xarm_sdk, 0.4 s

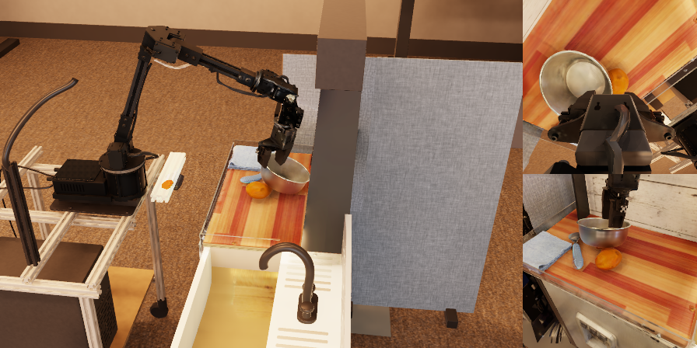R 322 38 97, -23 3 -97, -70 -70 15, 37. Camera 433 -1088 761, -10 84 -53, 99 12 0
arm.set_servo_cartesian([321.9, 37.9, 97.1, 171.5, 10.6, -46.4])
arm.set_gripper_position(605)

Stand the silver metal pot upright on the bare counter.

arm.set_servo_cartesian([316.9, 39.4, 77.9, 171.9, 10.5, -46.2])
arm.set_gripper_position(621)
